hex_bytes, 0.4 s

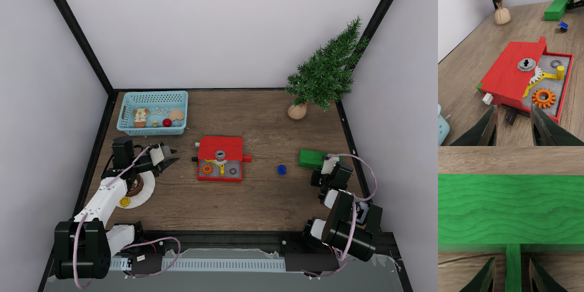R 393 925 442, 14 65 74, 98 0 -18, 28. L -176 779 440, 82 35 45, 38 24 -89, 27. Camera 952, -2 85 52, 100 2 0

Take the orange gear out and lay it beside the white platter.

8188026837F78197FCB2A7E984189A8D462063F924
